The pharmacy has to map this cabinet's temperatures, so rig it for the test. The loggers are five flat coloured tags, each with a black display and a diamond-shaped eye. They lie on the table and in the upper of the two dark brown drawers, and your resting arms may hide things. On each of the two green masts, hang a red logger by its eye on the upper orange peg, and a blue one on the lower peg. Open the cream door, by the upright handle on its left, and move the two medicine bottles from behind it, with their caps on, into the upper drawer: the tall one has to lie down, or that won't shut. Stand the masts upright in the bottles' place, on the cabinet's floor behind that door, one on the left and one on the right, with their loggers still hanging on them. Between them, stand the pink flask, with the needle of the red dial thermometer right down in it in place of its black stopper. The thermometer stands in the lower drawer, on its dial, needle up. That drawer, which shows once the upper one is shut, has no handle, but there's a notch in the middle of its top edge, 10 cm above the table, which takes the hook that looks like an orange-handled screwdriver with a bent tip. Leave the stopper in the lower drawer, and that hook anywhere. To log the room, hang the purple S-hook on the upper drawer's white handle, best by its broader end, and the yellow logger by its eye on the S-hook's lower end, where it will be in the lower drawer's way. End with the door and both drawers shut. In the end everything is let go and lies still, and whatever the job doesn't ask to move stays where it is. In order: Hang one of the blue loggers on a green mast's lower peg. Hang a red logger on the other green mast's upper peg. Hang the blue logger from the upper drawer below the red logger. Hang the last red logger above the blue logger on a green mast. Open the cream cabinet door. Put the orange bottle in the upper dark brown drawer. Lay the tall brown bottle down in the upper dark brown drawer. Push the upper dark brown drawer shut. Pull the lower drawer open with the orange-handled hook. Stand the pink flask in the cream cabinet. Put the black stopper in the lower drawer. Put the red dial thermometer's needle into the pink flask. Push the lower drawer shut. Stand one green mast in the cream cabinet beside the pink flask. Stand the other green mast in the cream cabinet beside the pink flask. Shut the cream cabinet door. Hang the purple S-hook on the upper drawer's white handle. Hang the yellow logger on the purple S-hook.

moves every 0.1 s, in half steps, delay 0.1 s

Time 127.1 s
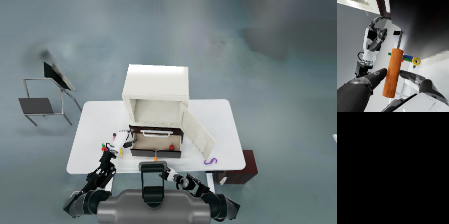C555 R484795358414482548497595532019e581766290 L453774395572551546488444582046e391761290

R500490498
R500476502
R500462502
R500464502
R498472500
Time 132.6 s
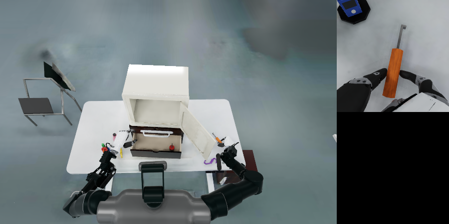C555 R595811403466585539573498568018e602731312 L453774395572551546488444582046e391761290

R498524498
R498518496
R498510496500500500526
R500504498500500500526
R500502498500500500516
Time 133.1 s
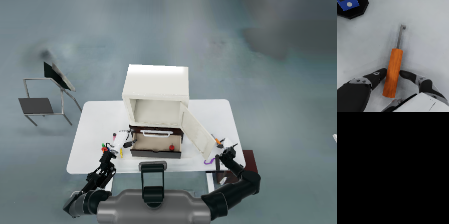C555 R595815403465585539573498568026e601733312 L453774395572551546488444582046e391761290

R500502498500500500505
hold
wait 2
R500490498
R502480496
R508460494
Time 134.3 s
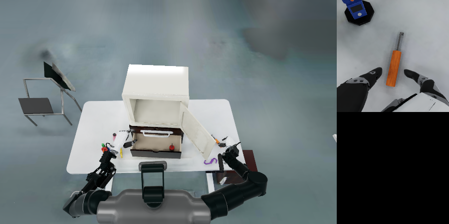C555 R596805400465585539573498568034e605726309 L453774395572551546488444582046e391761291

R502496502
R502496502
R502496502
R502496502
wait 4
L512504499499506510500e491492512
L531520490496520540500e470466542
L523538483494532578500e446428571
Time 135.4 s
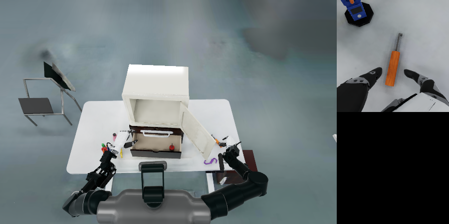C555 R597804401465585539573498568034e605726309 L455776394570557542495444583046e389758293

L468542490498528606500e435394581
L401528507506514616500e440378569
L369500519512502603500e453386545
L395480520512498567500e473422521
L451484511507498526500e490466505
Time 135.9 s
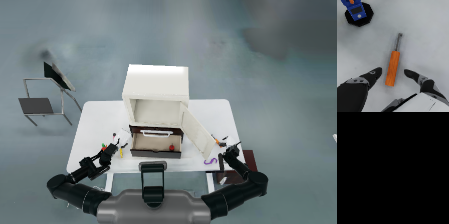C555 R597804401465585539573498568034e605726309 L438784393506593535548466581046e377736307

L490494503
L502498500
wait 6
L494510504498500506500e504498508
L479530517493496518500e510494529
L456548536488494533500e521486553
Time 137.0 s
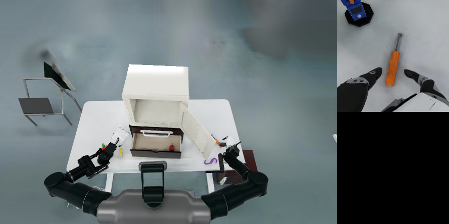C555 R597804401465585539573498568034e605726309 L433785394496593535550471582046e377732310

L439544551485492545500e530476570
L425524560489490551500e534466572
L429500560497490546500e533464562
L450488543500494530500e522474539
L481488521501498512500e509488517
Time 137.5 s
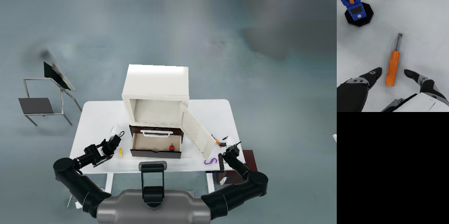C555 R597804401465585539573498568034e605726309 L416793405458587525549499587046e383726324

L498496506
hold
hold
hold
L498510502
L494520504
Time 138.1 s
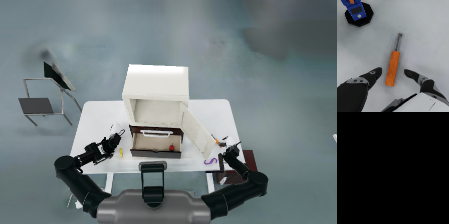C555 R597804401465585539573498568034e605726309 L415792407455586525548500588046e384725326

L490536503
L488548503
L488542501
L492532500
L496516500498500500460
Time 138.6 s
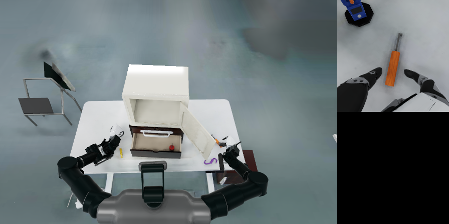C555 R597804401465585539573498568034e605726309 L412800408455586525548500588046e385728326

L498508498498500500460
L500502500500500500479
L500502498500500500479
L500502498500500500479
L500494494
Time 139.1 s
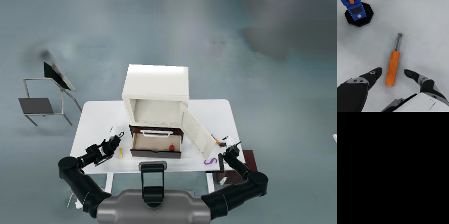C555 R597804401465585539573498568034e605726309 L412801408455586525548500588026e385728326

L501486490
L497466484
L497450482
L497442480
L497442478
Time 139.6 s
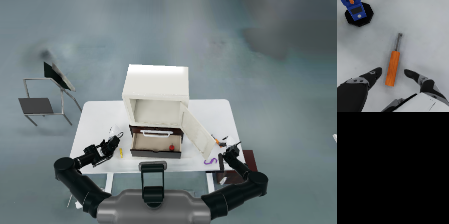C555 R597804401465585539573498568034e605726309 L413795404455586524548501587026e382725324

L497442478
L499442478
L499456484
L499468490e489500483
L496484496e495506490
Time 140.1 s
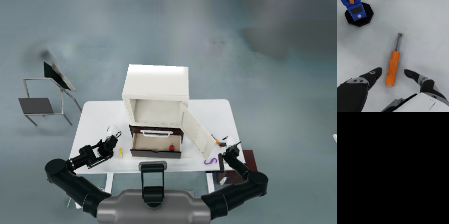C555 R597804401465585539573498568034e605726309 L413783399455586525548500587026e378719319

L498498496
hold
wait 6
L546478499500514500490e505492512
L645428482498544498490e520476535
L711390454500568500490e531460550
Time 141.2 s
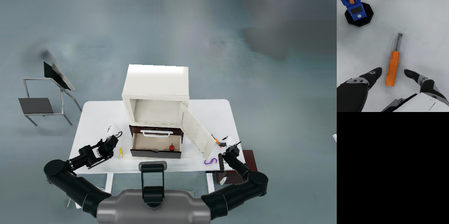C555 R597804401465585539573498568035e605726309 L420779397457586527555502584026e378718319

L671402449504560504490e530462542
L576454474504528502490e515480521
L518486495502506500490
hold
hold
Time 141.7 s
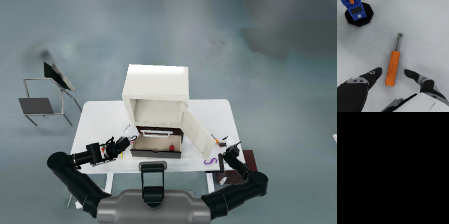C555 R597804401465585539573498568035e605726309 L446765390466585539578502563026e383712327

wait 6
L516490509500502500490e509498513
L556458529502508498490e536486540
L608416546502516498490e570468568
L648384540504524498490e600448578
L665374517502526498490e614432568
